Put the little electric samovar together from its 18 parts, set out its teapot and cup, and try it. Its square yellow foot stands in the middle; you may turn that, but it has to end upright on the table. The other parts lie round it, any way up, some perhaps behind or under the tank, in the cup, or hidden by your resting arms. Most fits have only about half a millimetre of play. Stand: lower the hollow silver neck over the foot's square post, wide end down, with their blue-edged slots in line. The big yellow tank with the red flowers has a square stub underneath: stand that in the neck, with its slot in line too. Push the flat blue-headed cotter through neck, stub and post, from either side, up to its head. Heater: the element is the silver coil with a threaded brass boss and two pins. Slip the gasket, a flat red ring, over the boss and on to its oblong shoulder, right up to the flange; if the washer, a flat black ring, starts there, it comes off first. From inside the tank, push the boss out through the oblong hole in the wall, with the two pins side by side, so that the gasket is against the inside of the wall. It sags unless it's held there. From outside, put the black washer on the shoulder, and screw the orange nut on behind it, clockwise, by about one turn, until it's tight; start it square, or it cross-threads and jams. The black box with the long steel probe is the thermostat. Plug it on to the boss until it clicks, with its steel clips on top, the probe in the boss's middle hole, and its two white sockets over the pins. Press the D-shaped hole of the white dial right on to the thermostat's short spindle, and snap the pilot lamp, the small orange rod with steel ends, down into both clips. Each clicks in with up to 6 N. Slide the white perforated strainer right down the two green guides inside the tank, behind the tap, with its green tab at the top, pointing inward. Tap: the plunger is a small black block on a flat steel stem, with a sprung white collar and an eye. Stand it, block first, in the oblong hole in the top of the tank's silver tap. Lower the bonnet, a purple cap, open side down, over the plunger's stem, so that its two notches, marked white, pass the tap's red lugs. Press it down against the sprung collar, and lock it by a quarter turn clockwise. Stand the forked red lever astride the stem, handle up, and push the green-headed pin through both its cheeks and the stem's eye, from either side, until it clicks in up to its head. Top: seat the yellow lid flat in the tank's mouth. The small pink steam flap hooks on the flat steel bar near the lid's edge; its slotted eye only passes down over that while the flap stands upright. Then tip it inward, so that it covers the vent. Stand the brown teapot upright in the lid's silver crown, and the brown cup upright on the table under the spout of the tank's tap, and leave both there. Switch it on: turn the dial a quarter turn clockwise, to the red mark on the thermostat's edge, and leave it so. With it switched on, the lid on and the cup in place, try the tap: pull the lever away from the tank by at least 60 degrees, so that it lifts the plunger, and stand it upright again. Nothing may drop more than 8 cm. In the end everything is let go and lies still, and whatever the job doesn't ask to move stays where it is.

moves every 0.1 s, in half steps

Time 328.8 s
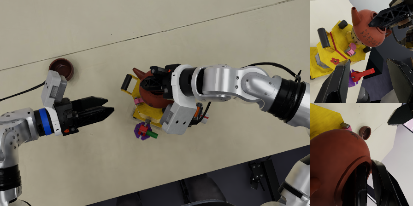C578 R496657293428568515431428497007e571625268 L480656283591527531540425447044e441643229

R498490500498502489500
R498490502498504489500
R498488502498504489500
R498488502498504491505
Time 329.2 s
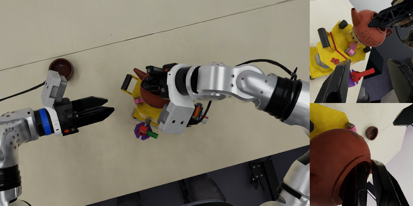C578 R496657293436575515424435499008e568623268 L480656283591527531540425447044e441643229

R498486500497502493505
R498486500499502494500
R498484498499500496500
R501480496
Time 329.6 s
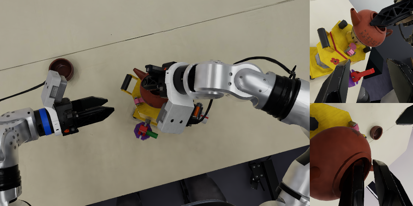C578 R497656293440579515420440500012e567622268 L480656283591527531540425447044e441643229

R503478497498500500500
R505474495
R507468497
R510462494
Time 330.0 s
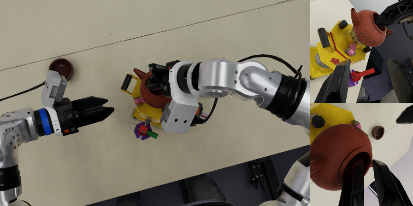C578 R499655292442580515419441501012e568621268 L480656283591527531540425447044e441643229

R512458492
R514454491
R517454488
R509464490
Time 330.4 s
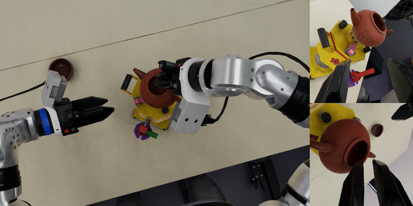C578 R503649292442580515419441501012e571619265 L480656283591527531540425447044e441643229

R500476492
R493484494
R493484496
R493486496
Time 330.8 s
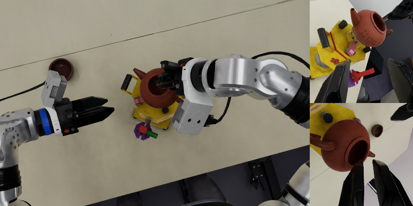C578 R504648291442580515419441501012e571619265 L480656283591527531540425447044e441643229

R492486498
R494490499
R496492499
R496496499
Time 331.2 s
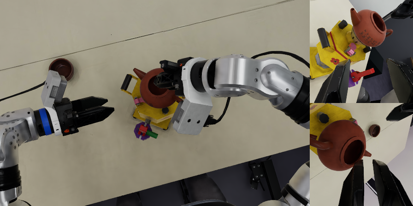C578 R503646291441579515420440500012e571618265 L480656283591527531540425447044e441643229

hold
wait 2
R493512503502500502500
R489524504503498505500
R487536505503498503500
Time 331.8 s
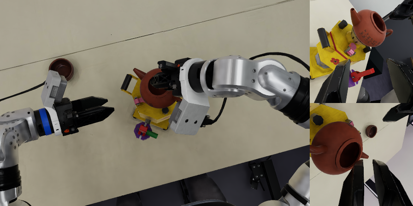C578 R501648291437577514422437500012e571619265 L480656283591527531540425447044e441643229

R487540505505496503500
R493528505
R495524505
R491522504
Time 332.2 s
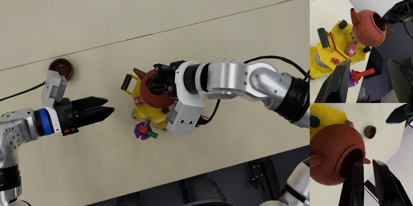C578 R499651292435575515424435498012e571621266 L480656283591527531540425447044e441643229

R491526504
R493522505
R495518505
R495516503
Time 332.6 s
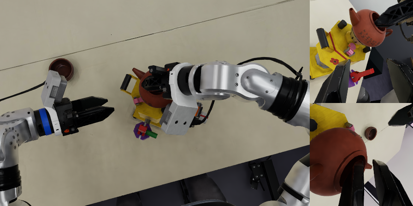C578 R497654292436575514424435498012e569622268 L480656283591527531540425447044e441643229

R497516505
R497514505
R499514506
R501512504
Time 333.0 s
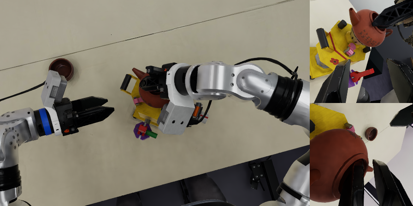C578 R496656292436575514424435498012e568622268 L480656283591527531540425447044e441643229

R502508502
R502508502500502498487
R504508501500500498487
R502506500500500498494
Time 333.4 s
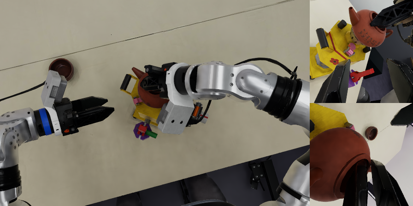C578 R496656293436575515424435498007e568622268 L480656283591527531540425447044e441643229

R502506500501500496494
R502506500501500496494
R502504500500500502494
R502504498500498508494
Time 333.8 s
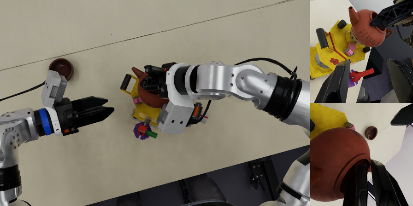C578 R496656293435574515425434498007e568623268 L480656283591527531540425447044e441643229

R502502498499498512494
R500502498501498515494
R500500498499498514493
R500500500501498515494
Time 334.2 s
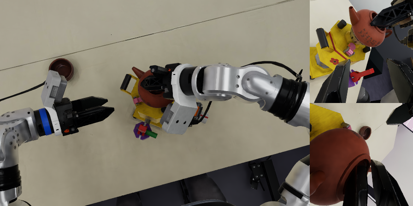C578 R496656293428568515431428497007e571624268 L480656283591527531540425447044e441643229

R500500500499498512494
R498500498499500512494
R498500498499500512494
R498502498499500512494
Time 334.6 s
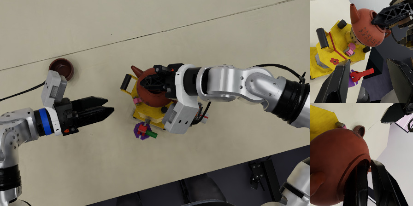C578 R495655293423562515437422497006e572626267 L480656283591527531540425447044e441643229

R500502498498498510494
R500504498498498510494
R501506496497498505494
R501506496
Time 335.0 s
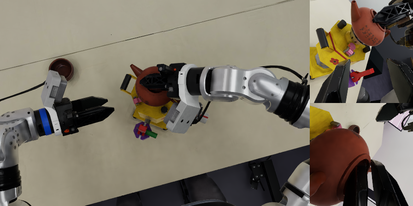C578 R495654293419557515442419496006e573627267 L480656283591527531540425447044e441643229

R501508496
R501508496
R501508496
R501508496
R501508496
R503508497
R503506497
R503502495
R504502493
R504502493
R504504493
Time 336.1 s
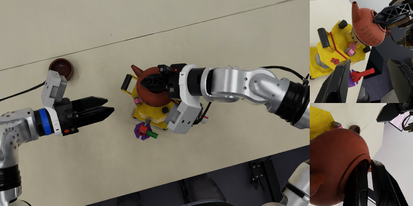C578 R496654293419557515442419496006e574627266 L480656283591527531540425447044e441643229

R504504493
R501506494
R501508494
R501508496
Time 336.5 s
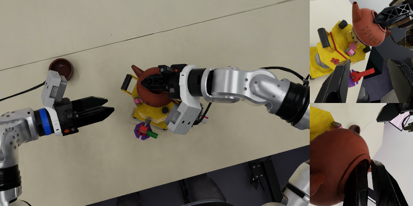C578 R496654293419557515442419497006e574626266 L480656283591527531540425447044e441643229

R501508494
R501508494
R501508494
R501508494
R501508494
R501508494
R501508494
R501504494
R501500494
R503498495
R505496495
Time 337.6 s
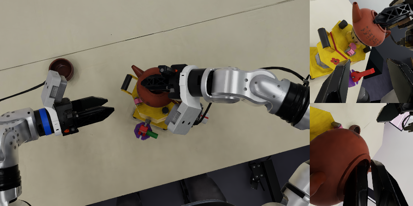C578 R496654293419557515442419497006e574626266 L480656283591527531540425447044e441643229

R503496497
R503496497
R500498498
R500500498
R500502498
R500504498
R500506498
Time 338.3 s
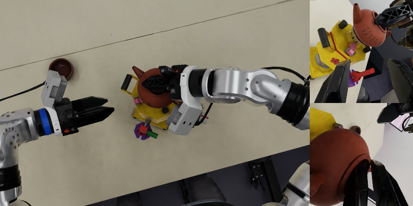C578 R496654292419557515442419497006e574626266 L480656283591527531540425447044e441643229

R500508498
R502508498
R502508498
R502508498
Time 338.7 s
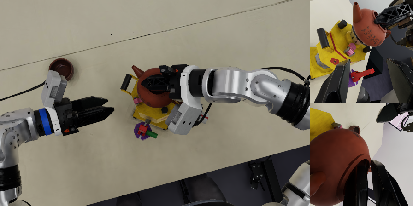C578 R496654293419557515443418497006e574627266 L480656283591527531540425447044e441643229

R503508497
R503508497
R503508497
R502508498
R502508498
R500506498
R500502498500500500494
R500502498
R500500500
R500500500500500500514
hold
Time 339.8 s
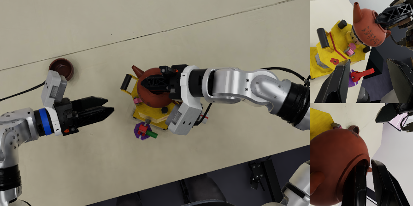C578 R496654292419556515443418497008e574627266 L480656283591527531540425447044e441643229

hold
R502510498499500496493
R502510498499500496492
R502508498498500498495
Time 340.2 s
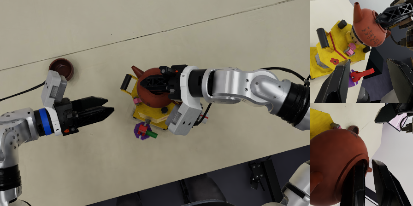C578 R496654292418556515443418496010e574627266 L480656283591527531540425447044e441643229

hold
hold
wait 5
R500500500499500496500
R500500500500500492500
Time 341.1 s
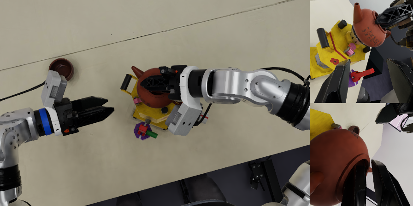C578 R496654292419557515442419496009e574626266 L480656283591527531540425447044e441643229

R500500500499502487500
R500498502499502487500
R501496504498504489500
R501492504498504491500
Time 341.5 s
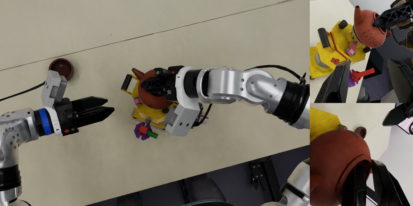C578 R496655292425564514435424496009e572625267 L480656283591527531540425447044e441643229

R500490502499504494500
R500488502
R500490502
R498488502
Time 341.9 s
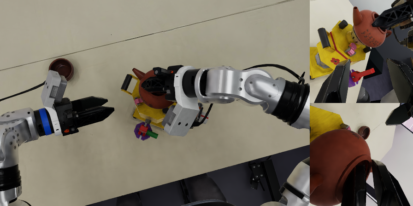C578 R496656292427567515432427497009e572625267 L480656283591527531540425447044e441643229

R498488502
R498488502
R498488502
R500490502500500498500
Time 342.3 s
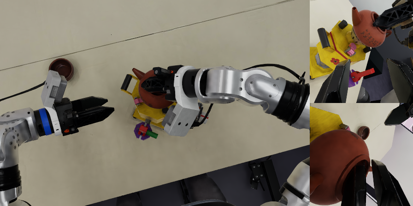C578 R496655292427567515432427498009e572624267 L480656283591527531540425447044e441643229

R502490502499502494500
R504490501498502489500
R505490497498500489500
R509488498498500491500
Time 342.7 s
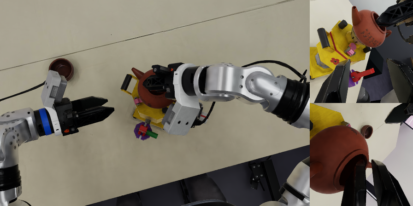C578 R497653292432571515428431499009e571623267 L480656283591527531540425447044e441643229

R511486496499500494500
R515480495
R518474494
R521470490
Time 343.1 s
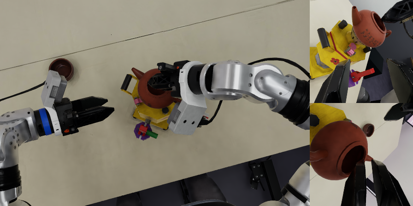C578 R501650292433573516426433499009e573621265 L480656283591527531540425447044e441643229

R521468488
R521464488
R519464490
R512476494
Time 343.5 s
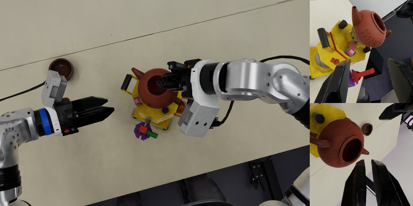C578 R504644290433573516426433499009e575619263 L480656283591527531540425447044e441643229

R505490497
hold
hold
hold
hold
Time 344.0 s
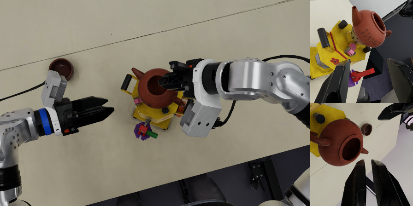C578 R505643290433573515426433499009e576619262 L480656283591527531540425447044e441644229

R513500495501504513512 L490510508501492506507
R529502488503506523512 L480522514503484513507
R555526476505510542513 L461544528506466526511
R572548465510510556508 L448558539512454538508
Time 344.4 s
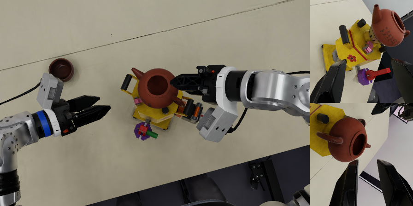C578 R513645289422558523442419504025e585622254 L475663286582537543556431454055e440645226

R576580456511510560509 L438564547514446544511
R567598448511504558506 L433562552516444547508
R561612450510502554500 L430562554518444547511
R561618457509504551500 L428562553517442549508
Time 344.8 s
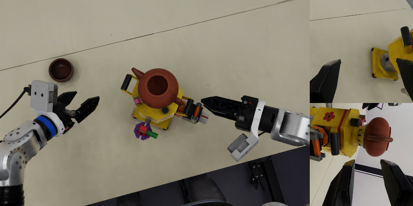C578 R527662283409525532475403503032e593627241 L463678294549553569585454474069e439650221

R556622461508504545500 L428562553517442549507
R558622470510508539500 L424562552517440551500
R546598478508506527500 L423564550515442551500
R537574482507504516500 L422566544513444550500
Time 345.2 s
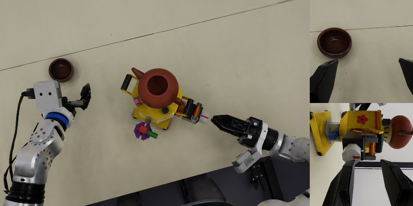C578 R535681280407501537499400500032e591639250 L452690303507555583598482504074e443658221

R524538487505502507500 L433552534511454543500
R513520487 L446538522507464534500e530542519
R507508487 L469516511505482522500
R503510486 L483504504504492511500
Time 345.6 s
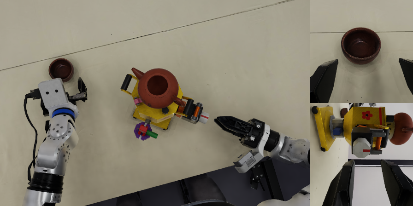C578 R537683280408498539501400496032e590642252 L446697307483552584598496522074e447665225

R502510484 L486496499503498507500
R501506488e506504491 L494498501
R500504492
R497498497
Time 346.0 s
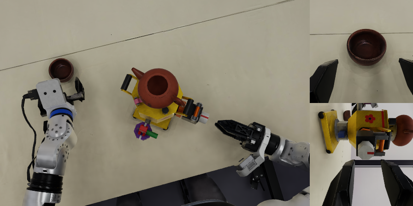C578 R537685278407499538500400498032e591643251 L444697307481551584597499523074e447665225

R498496502
hold
hold
hold
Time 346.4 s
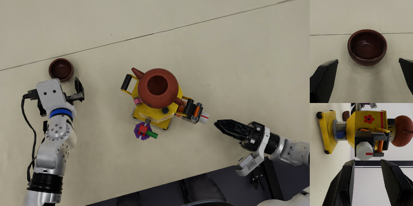C578 R537685278407499537501400498032e591643251 L443697307480550584597499523074e447665225

hold
hold
L500506508502500500500
L498512518
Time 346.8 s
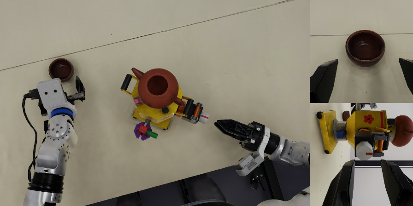C578 R537685278407499538501400498032e591643251 L444697307481550585597499523074e448666225

L492520527503498503500
L487522528505498505500
L486522526505498505500
L488512516
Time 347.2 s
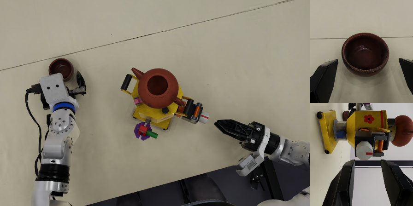C578 R537685278407499538501400498032e591643251 L443701312480547586597499523074e451667229

L491508512
L495506513
L496508516
L494510515
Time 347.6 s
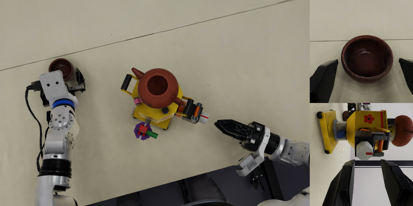C578 R537685278407499538501400498032e591643251 L442702314479546586597499523074e452668231

L494510515
L494508515
L495506511
L497504505
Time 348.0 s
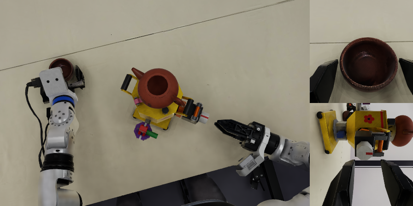C578 R537685278407499538501400498032e591643251 L441704316479547586597499524074e454667234

hold
L500498502500500500460
L502498502500500500460
L502498502500500500460
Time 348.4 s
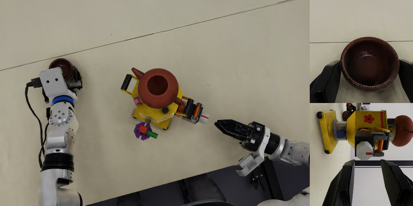C578 R537685278407499538501400498032e591643251 L441704316479547586597499524063e454667235

L502498502500500500460
L502498502500502500460
hold
hold
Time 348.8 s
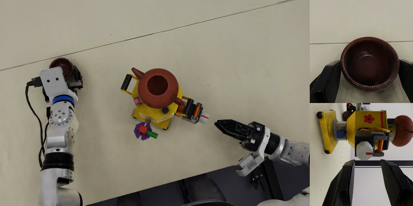C578 R537685278407499538501400498032e591643251 L442704317480547586597500523063e454667235

hold
hold
L498488500
L498480500
L502460492500506500490
